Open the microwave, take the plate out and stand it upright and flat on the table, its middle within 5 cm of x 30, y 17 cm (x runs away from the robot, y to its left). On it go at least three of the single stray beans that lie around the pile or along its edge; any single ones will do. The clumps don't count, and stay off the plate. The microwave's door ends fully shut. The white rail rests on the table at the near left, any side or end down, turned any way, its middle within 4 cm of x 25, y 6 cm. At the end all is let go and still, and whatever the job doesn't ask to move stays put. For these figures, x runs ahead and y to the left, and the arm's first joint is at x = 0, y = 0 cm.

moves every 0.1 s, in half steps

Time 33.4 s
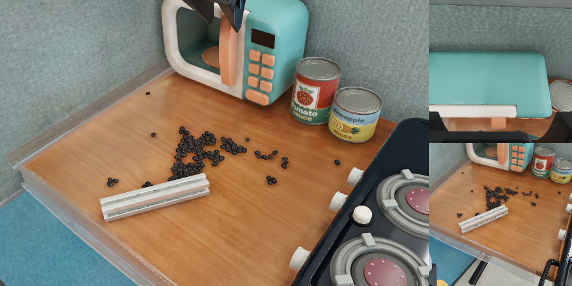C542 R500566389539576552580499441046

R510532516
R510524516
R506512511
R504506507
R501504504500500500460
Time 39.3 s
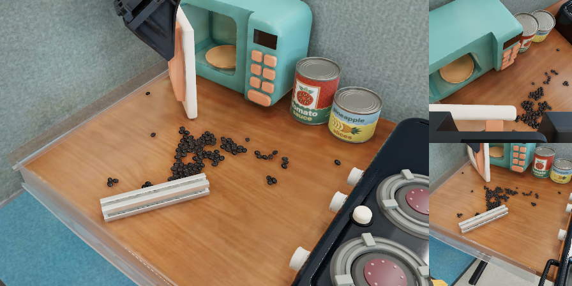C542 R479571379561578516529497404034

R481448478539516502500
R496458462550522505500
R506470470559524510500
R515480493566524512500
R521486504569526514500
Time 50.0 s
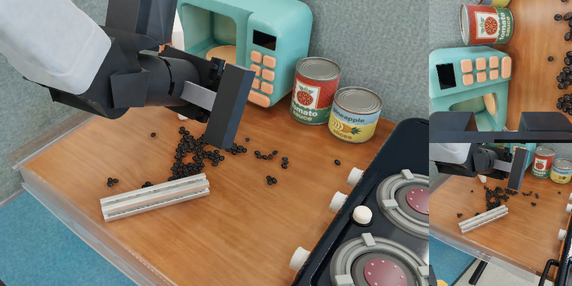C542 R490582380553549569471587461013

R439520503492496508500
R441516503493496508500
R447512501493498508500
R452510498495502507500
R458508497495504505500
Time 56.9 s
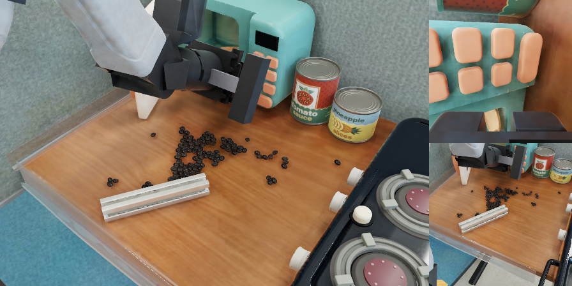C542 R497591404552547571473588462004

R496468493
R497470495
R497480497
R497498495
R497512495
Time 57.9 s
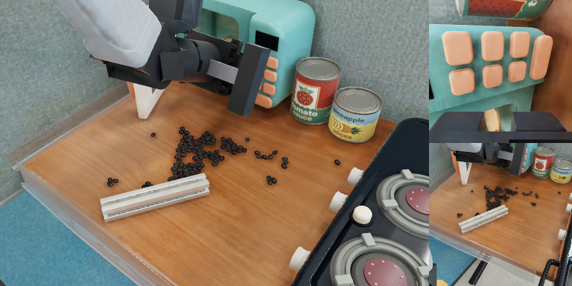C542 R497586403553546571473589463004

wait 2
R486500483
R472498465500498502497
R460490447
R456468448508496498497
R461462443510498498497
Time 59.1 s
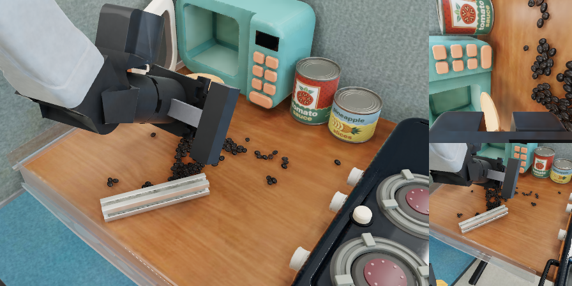C542 R484589377551553568471585456004

R476466436507496503497
R477474433503496503497
R472488428497494507497
R454502430490486510497
R440510431485482514497
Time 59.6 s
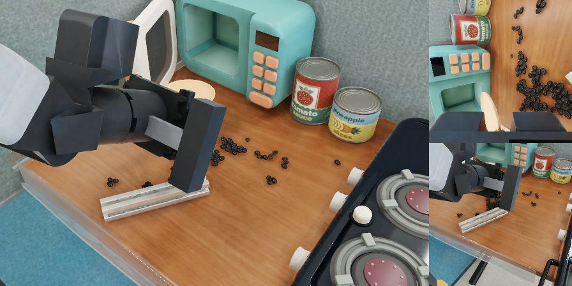C542 R480583362551552568470585457004

R431512437483478514497
R417520449479478515497
R405530459477476517497
R397538467475476518497
R396546472475480518497
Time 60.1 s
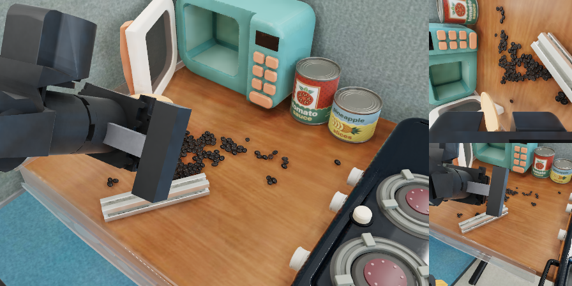C542 R466583355539560570473580447004

R400548475475484518497
R428540479480492513497
R464544485486500509497
R492546492493506506497
R502546498497506505497
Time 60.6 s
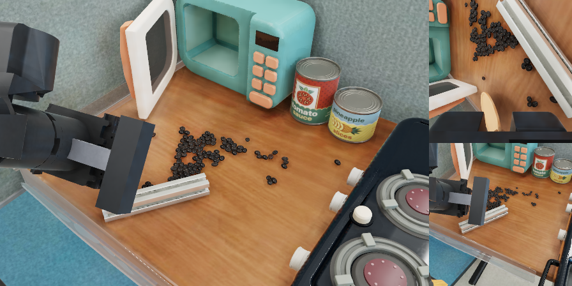C542 R455592351531570564472571435004

R501536506
R502516518509502502497
R502514518508502500497
R501510514506502501497
R500506510504502501497
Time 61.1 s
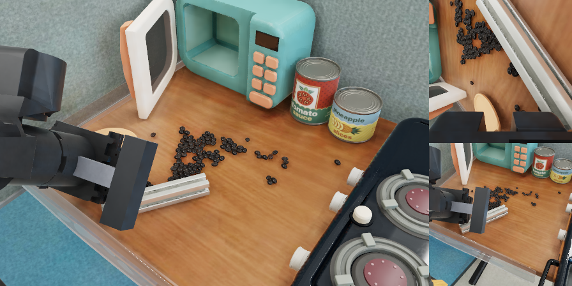C542 R455596352531570564472572436004

R499504506504502501514
R497504505502502502509
R497502505503502503508
R498498509505502503495
R498496511
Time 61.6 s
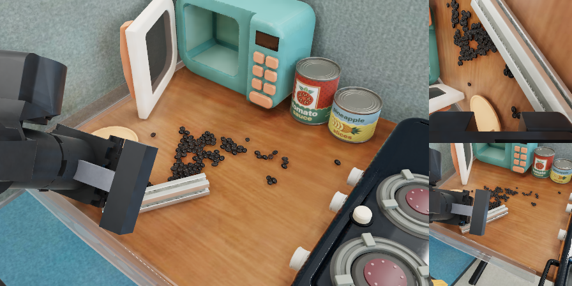C542 R455597351532570564471571436013

R498496509
R497496507
R498496502
R494490489
R489482476
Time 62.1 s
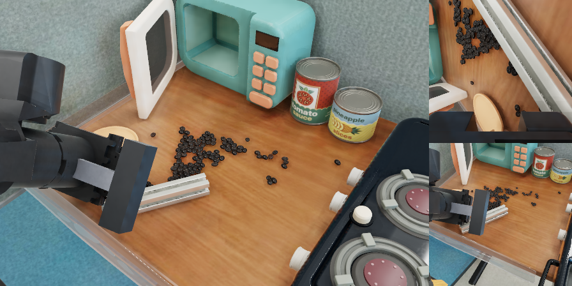C542 R454596352532568566470573439013

R489446486
R491422498
R494434528490502500500
R496444556492502500500
R496466566490504500500
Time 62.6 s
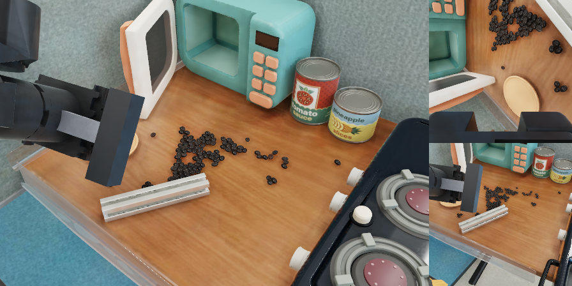C542 R452583358531564570472577442013

R499492541488504501500
R500486545492504500500
R500480549496504499500
R499474560
R500470555
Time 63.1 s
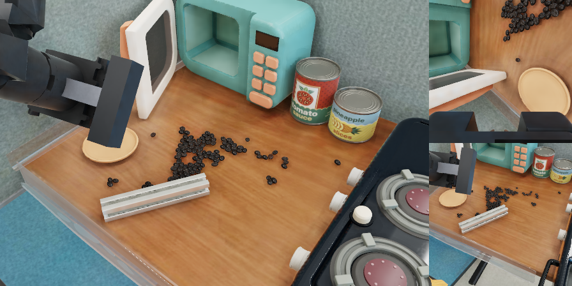C542 R451581370532567568471575440013

R501474543
R503482532
R501488524496502499500
R500490520493502497500
R500490518496502499500
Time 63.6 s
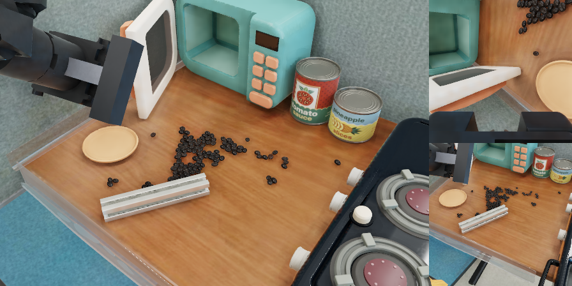C542 R451578376532566568471575441013

R500488520
R502488520
R503486522
R501486516
R500488510
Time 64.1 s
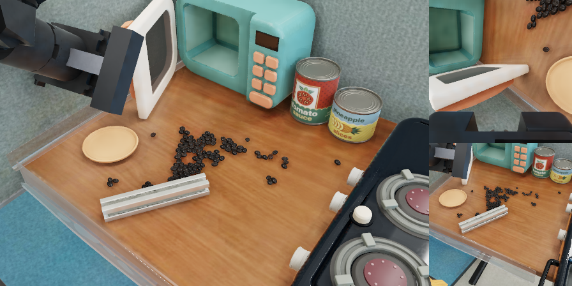C542 R451577379533565569470576442013

R501494504493502497500
R500496502493502497500
R502496502494500499500
R504494501
R504494501
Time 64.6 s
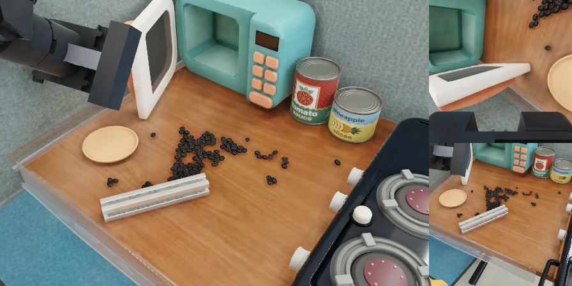C542 R450576380533566568471576441013

hold
R502504498
R502506498
hold
hold
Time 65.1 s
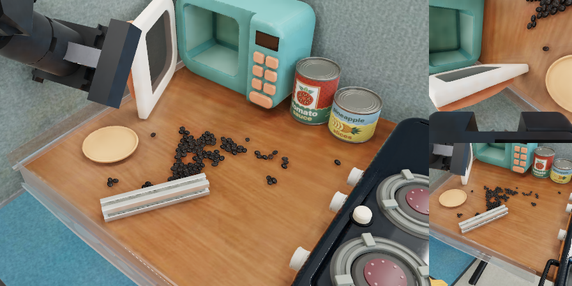C542 R450577379533567566470574440013

R498496502
hold
R514496519
R531496538
R541496536
R540494524
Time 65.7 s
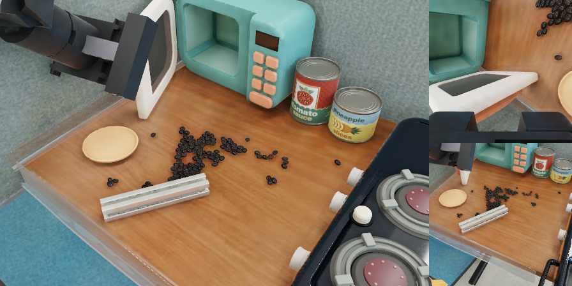C542 R456577383535568565469573439013

R530492506
R526492498504496499500
R525492494504494499500
R525492492506496499500
R534490488506496499500
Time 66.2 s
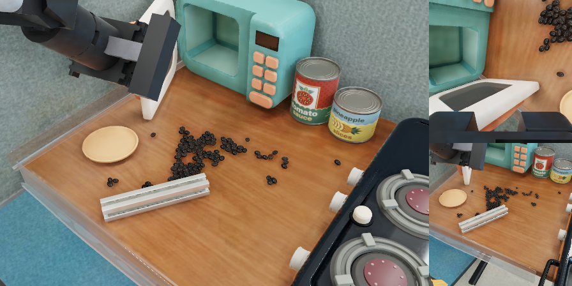C542 R461578382533569564470572438012

R540490487508498498500
R544490486508498498500
R544488486508498498500
R543488489508496498500
R541488491507494496500
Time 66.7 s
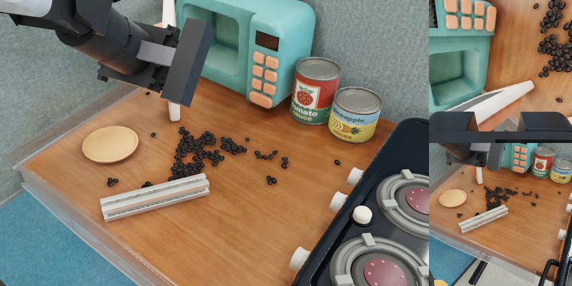C542 R472578379534570563468571438012

R542488497509494496500
R543486501509494496500
R545486509509494496500
R548488514509494496500
R549484520509494496500
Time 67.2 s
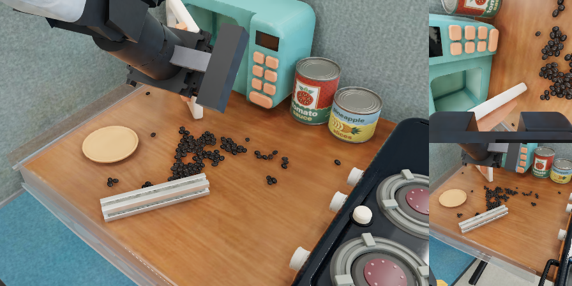C542 R481579378534570562468571437012

R550482522509494496500
R548482524509494496500
R547482527509494496500
R547484529509494496500
R545486529507494496500
